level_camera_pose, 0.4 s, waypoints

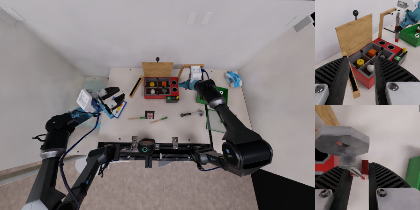R 213 569 320, 1 83 56, 100 -3 4, 19. L -177 424 183, 70 28 66, 69 1 -73, 32. Camera 691, 1 96 28, 100 -1 0
R553642330501583556600497504019 L456606296570528566569501427032

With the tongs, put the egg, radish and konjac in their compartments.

R553642334500583556600498504006
